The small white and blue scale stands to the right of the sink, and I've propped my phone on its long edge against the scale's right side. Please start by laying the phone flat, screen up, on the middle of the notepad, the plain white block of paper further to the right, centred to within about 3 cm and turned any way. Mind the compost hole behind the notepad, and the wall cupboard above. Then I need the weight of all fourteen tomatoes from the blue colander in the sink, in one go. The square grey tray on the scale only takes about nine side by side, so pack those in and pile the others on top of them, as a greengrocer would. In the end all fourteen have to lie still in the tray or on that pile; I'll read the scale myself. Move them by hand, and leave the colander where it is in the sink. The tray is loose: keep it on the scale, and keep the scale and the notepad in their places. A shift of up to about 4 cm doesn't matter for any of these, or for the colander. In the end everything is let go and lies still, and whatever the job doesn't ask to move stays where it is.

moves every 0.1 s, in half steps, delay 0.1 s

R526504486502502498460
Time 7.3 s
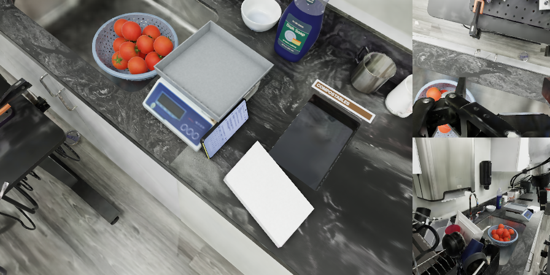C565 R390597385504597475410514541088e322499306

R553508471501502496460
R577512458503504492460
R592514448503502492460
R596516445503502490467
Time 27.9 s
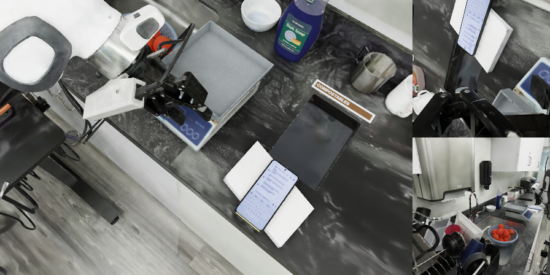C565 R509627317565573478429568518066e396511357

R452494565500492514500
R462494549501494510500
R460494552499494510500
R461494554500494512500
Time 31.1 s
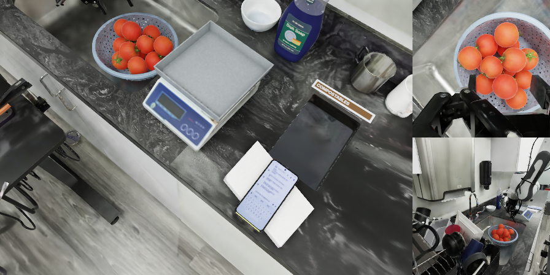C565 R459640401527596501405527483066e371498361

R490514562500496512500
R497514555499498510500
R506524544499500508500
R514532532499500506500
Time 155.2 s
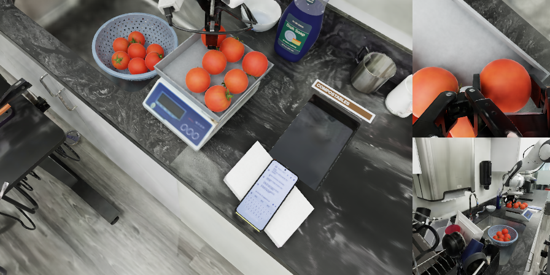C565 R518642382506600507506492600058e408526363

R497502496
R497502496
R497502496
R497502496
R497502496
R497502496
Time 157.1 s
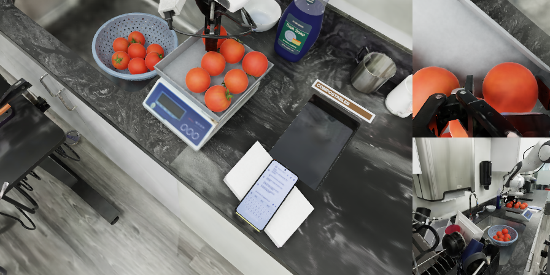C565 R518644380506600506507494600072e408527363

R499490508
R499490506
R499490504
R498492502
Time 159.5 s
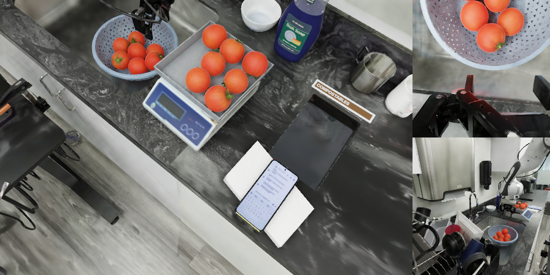C565 R481655398501600501552499585072e392516373

R481558507500516500500
R486554502502514500500
R488550502502512500500
R490544499500510500500
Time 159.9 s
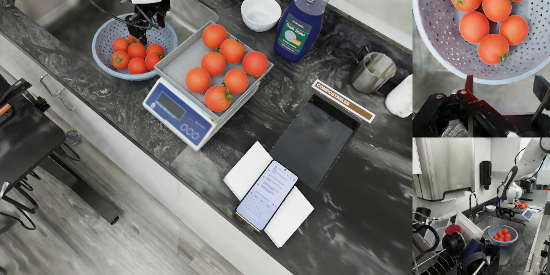C565 R478662399501600500558500582072e392519377

R492540501500508500500
R494536501500508500500
R494534503502508500500
R494534503502508502500
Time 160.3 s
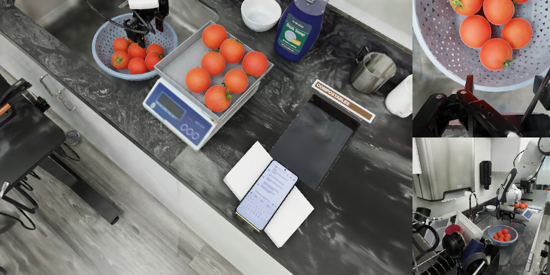C565 R476665400501600499560500580072e393521378

R494532501502508502500
R498528500502506500500
R502522500
R502518500
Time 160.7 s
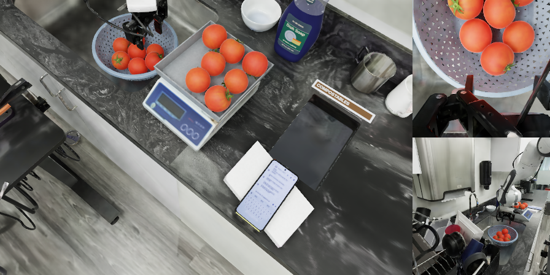C565 R475668400500600499561500579072e394522379

R502516498
R502514498
R502514498
R502510498
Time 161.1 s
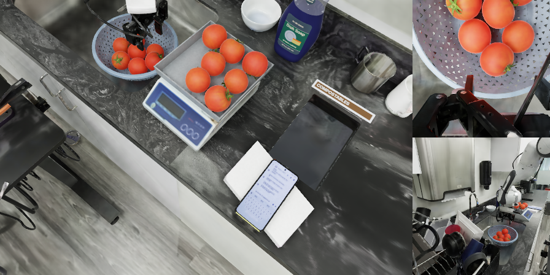C565 R475669400501600500562500578072e394522379

R502506500
hold
R504498501
R504498501
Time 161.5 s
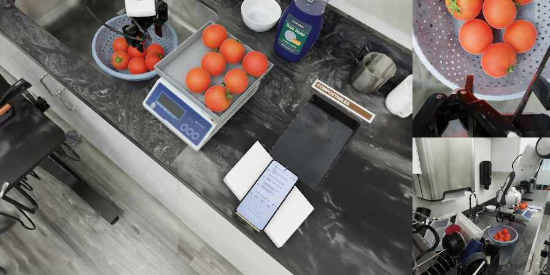C565 R475670400501600500563500578072e394523380

R504498501
hold
hold
hold
hold
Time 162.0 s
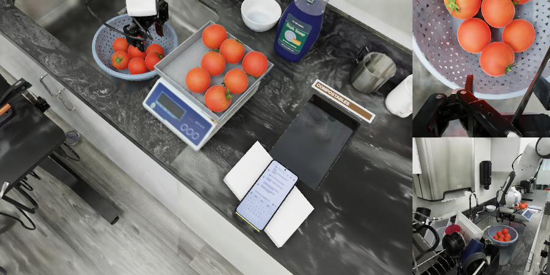C565 R476670400501600500562499578072e395523380

hold
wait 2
R498530500498500502507
R498560502498502502507
R498574500498502502506
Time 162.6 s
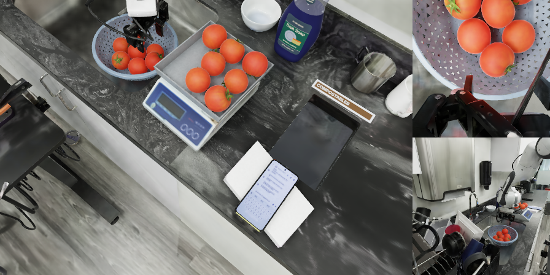C565 R475671400500600500562499578076e395524380

R504584499
R508578499
R510568501
R512556502
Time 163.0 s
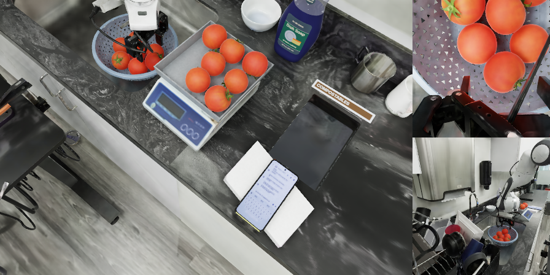C565 R474682400498600500563501578079e399531382

R512538502
R512530502
R510524503
R508520501
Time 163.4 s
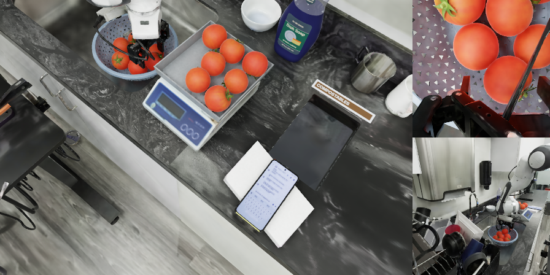C565 R474689400498600500563501578079e402536383

R508520501
R508520501
R508522501
R508520501
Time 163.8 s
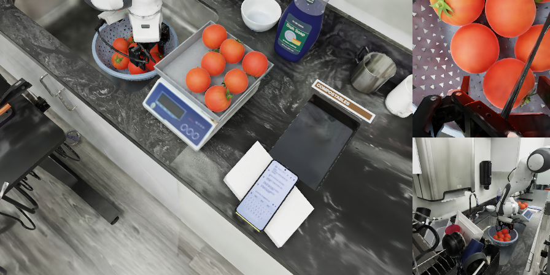C565 R475691400498600500563501578079e403538383

R508514499
R508508499
R506502499
R506500501
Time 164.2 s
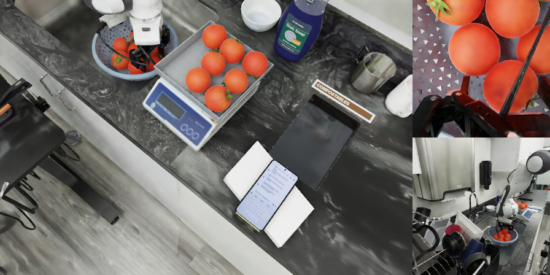C565 R475694400498600500563501578079e404540384

R506500501
R504500499
hold
hold
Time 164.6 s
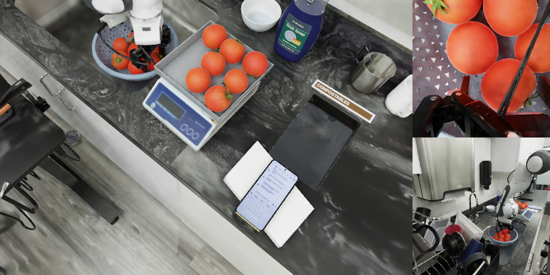C565 R475693400499600500563501578079e404540384

hold
hold
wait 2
R500500500500500500460
R500500500500500500460
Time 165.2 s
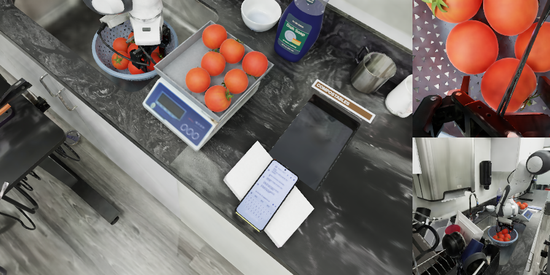C565 R476694400500600500563500578079e404540384

R500500500500500500460
R498500500500500500460
R498500498500500500460
R498500498500500500460
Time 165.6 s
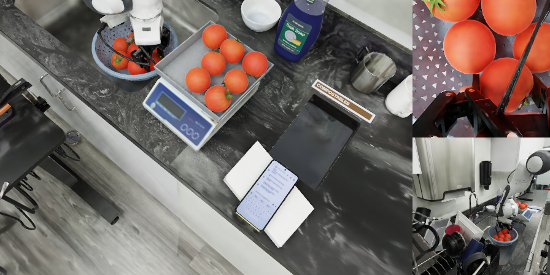C565 R476694400500600500563500578059e404540384

R498500498500500500460
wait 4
R498466498
R498432498
R501396494500496500490
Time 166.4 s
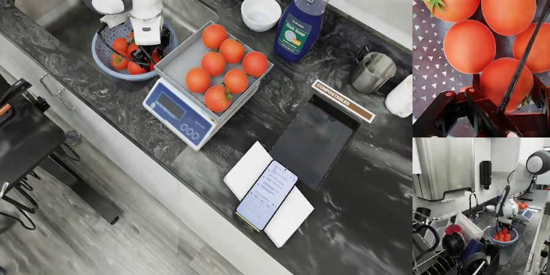C565 R476693400500600500563500578058e403539383

R505362489500492500490
R507338479498482502490
R508328471499474504490
R509324462497468506490
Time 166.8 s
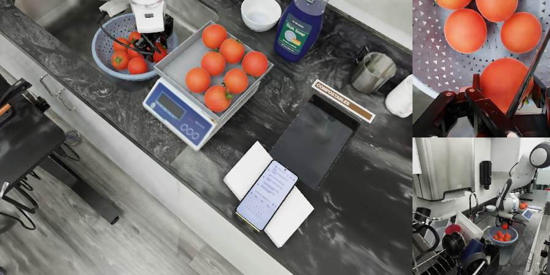C565 R480679400503600501559498581058e400531381

R508328457497466506490
R510332452497464504490
R512336452497464504490
R517344445497460504490
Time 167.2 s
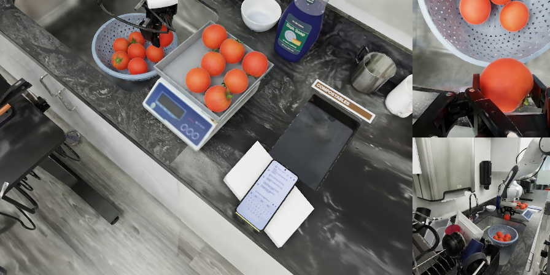C565 R486656395502600501545498589058e395519374

R526350440497458504490
R536376433497464504490
R545400431497470504490
R552422433497474504490
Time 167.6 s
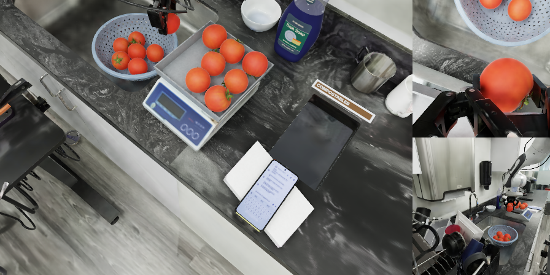C565 R491638387502600502527497596058e391511366

R557450430494476503490
R563468429494476503490
R567482429492476503490
R554492449492482503490
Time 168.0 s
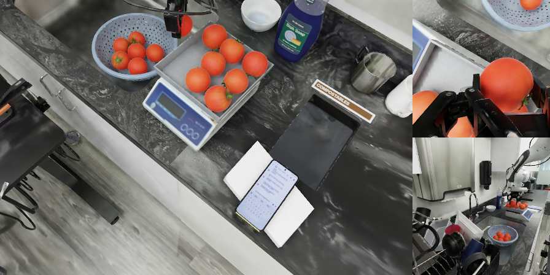C565 R498631379502600503517496599058e393510361

R545514462492486503490
R537528475493488505490
R532534482495490505490
R525534489495494505490
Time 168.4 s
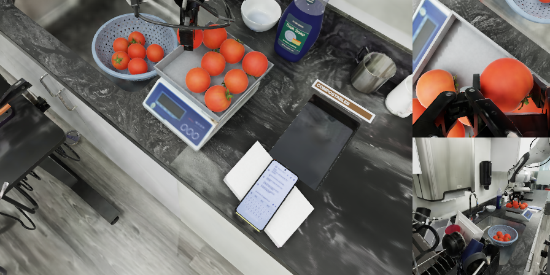C565 R505633371502600502508498600058e398513360

R519530493
R516522500
R514516502
R517506504
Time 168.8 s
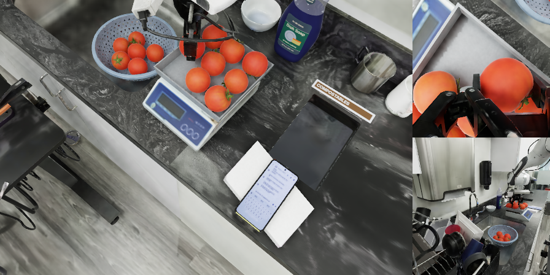C565 R506639369500600500506500600058e401517361

R517504504
R516504502
R514508502
R514510502
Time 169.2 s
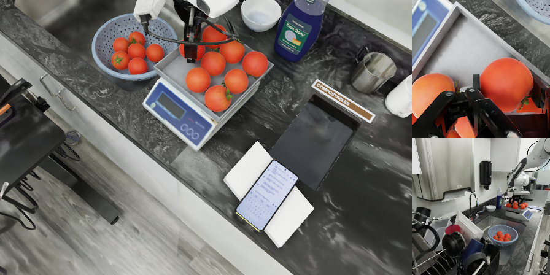C565 R506641369499600500506500600058e402518361

R514506502
R514500502
R514496502
R514496502
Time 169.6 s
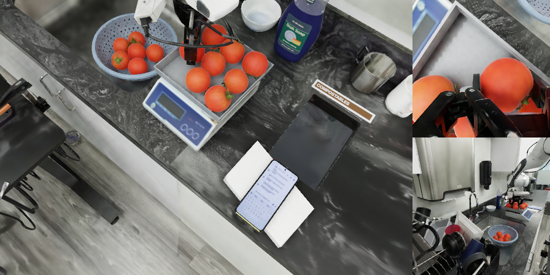C565 R506642369499600500506500600058e403519361

R512496502
R510498503
R506498501
hold
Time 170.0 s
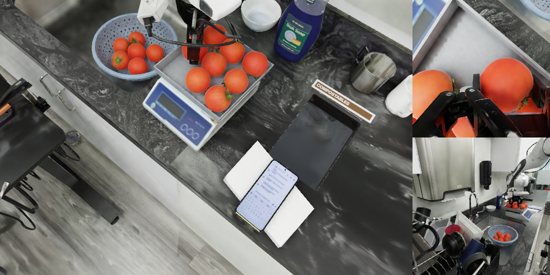C565 R508642370500600500506500600058e403520362

hold
R496498499
R496498499
R494498499
R494498501
R494498501
R496498501
R496498501
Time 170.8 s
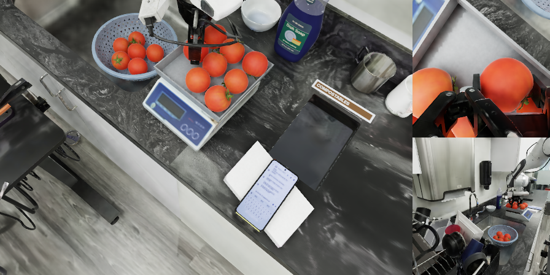C565 R508642370500600500506500600058e403520362

R496498501
hold
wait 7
R498498500500500500514
R498496500500500500507
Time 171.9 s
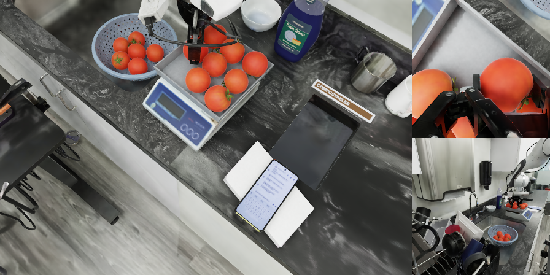C565 R508642370500600500506500600058e403520362

R498498500500500500507
hold
hold
hold
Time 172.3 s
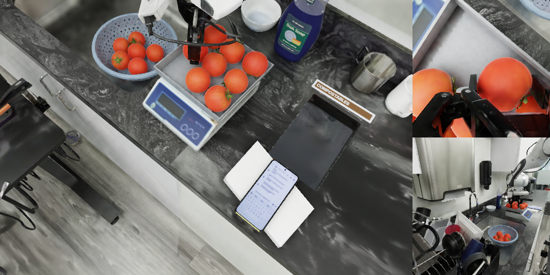C565 R508642370500600500506500600065e403520361

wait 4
R498468500
R496436503
R479426525500496498500
R463430543498492498500
R454448550498490498500
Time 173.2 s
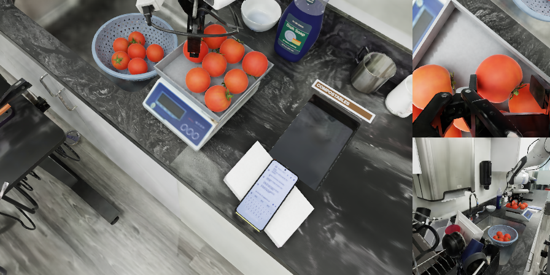C565 R507636372500600501506499600065e401517361

R443480558496490501500
R439506558496490501500
R439520556496490501500
R445538556498488498500
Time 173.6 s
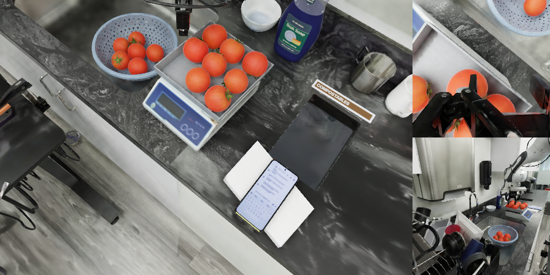C565 R499632383499600501501499600065e395513363

R452548553497488496500
R456556552497486494500
R462562547499486494500
R466568547499486494500
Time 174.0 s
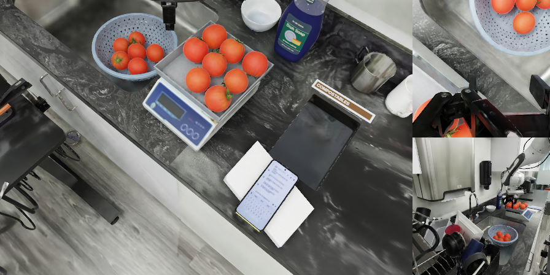C565 R491638392498600501495499600065e393512366

R470574544499486494500
R475582544497486494500
R478588545497486494500
R480590547499486494500
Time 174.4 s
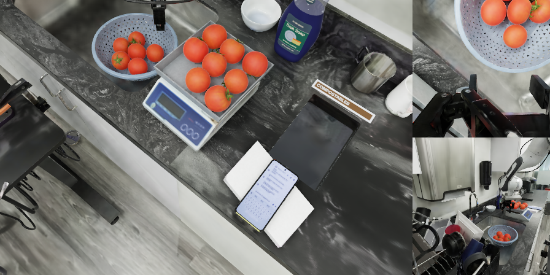C565 R484648400498600501489499599065e393514369

R480590547499486494500
R482590547501486496500
R484584545501486496500
R492566533501490496500
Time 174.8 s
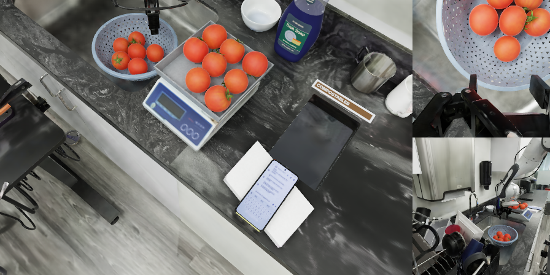C565 R478659407498600499483500598065e395519374

R501560526501492496500
R507554519503492496500
R513550519503494496500
R514548516503494496500
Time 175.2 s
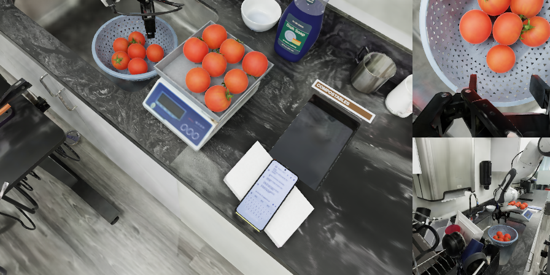C565 R474667410498600499480501598065e396522377

R516544516503494496500
R518538516503494496500
R518536516503494496500
R520534514503494496500
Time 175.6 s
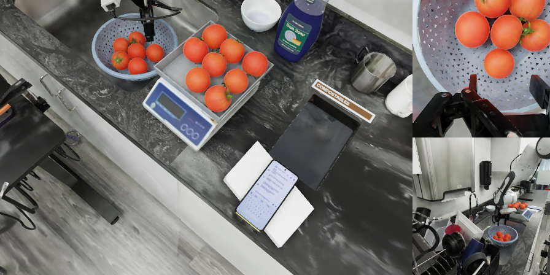C565 R473671411498600499479501598065e397525378

R520534514503494496500
R520532514503494496500
R520528512503496496500
R522522511503496496500
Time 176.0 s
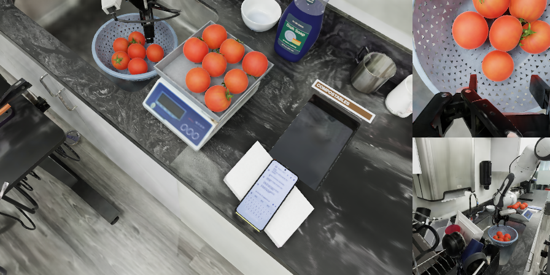C565 R473674412498600499478501598065e398526379

R521518509503496496500
R521516509503496496500
R521516509503496496500
R521516509503496496500
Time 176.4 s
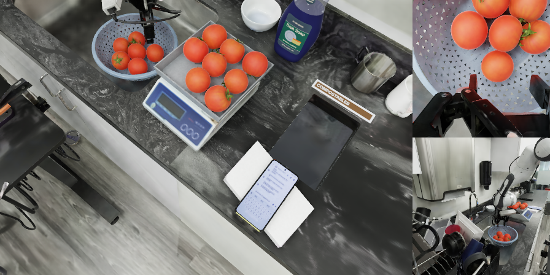C565 R473674412498600499478501598065e398527380

R517514508
R513512504
R508506501
R504502499
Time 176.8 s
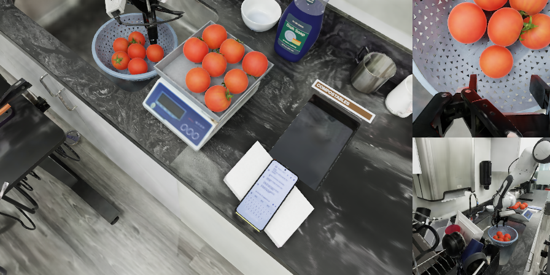C565 R475676414500600500476500597065e399529381

hold
R500496498
R499496496
R497496496
R497496496
R497496496
R497496496
R497496496
R498496498
R496496499
R496496499
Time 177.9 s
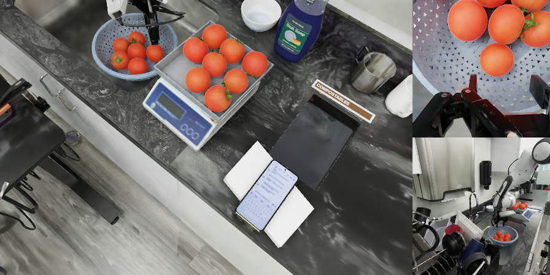C565 R476677414501600500476500597065e399530381

R496496499
R496496499
R496496499
R496496499
R496498499
R496498499
R496498499
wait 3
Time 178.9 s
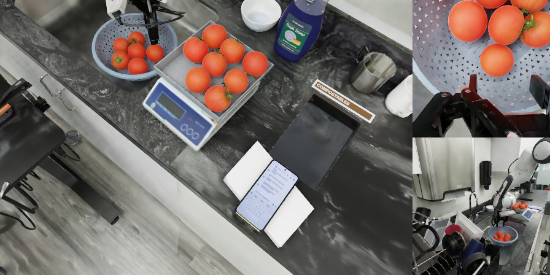C565 R475676413501600500476500597065e399529381

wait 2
R498532502500500500509
R498562502500500502509
R501578504500500500507
R507592505
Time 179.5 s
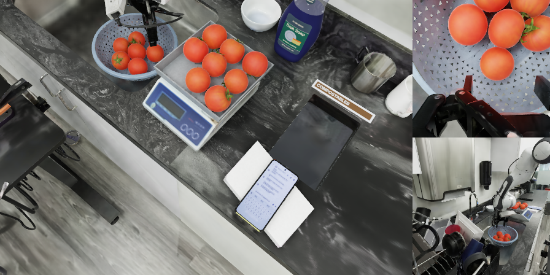C565 R474678413499600500476500597074e399530381

R515594508
R522588511
R524578513
R526560515
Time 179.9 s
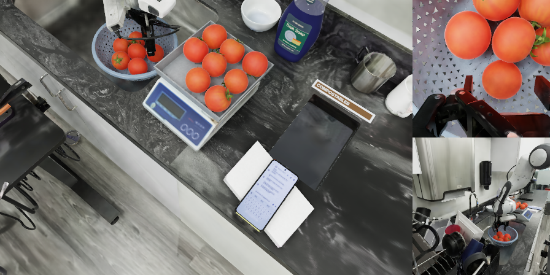C565 R472688412499600499476501597074e402536383

R526552515
R524546515
R524544515
R522544513
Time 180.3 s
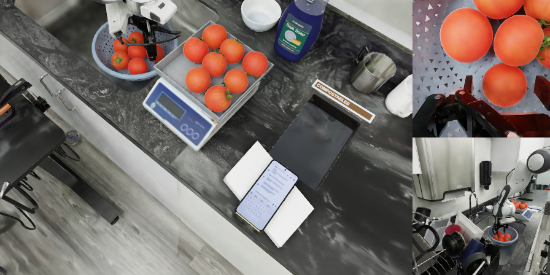C565 R472693412499600499476501597074e404540383

R522544513
R520544512
R520542512
R520536512
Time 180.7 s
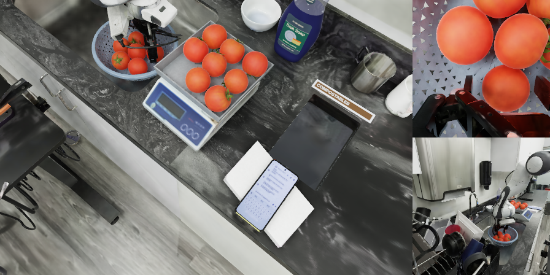C565 R472696412499600499476501597074e405542384

R520532512
R520526512
R520524512
R520524512
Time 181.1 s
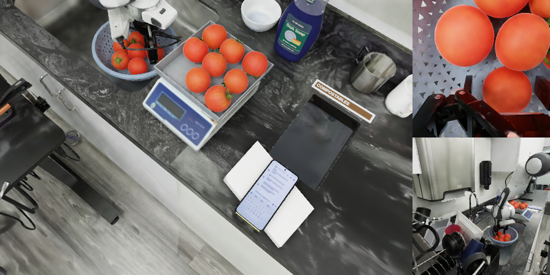C565 R472697412499600499476501597074e405544384

R520524512
R515522510
R511518507
R507510505
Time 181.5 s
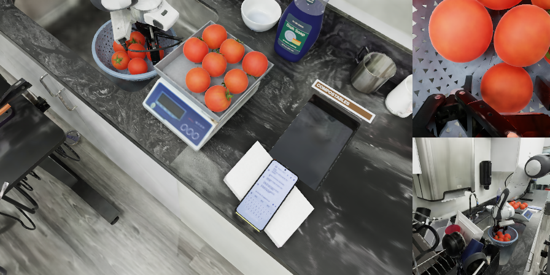C565 R474699413500600500476500597074e406546384

R503502504
R500496502
R498494500
R498494498
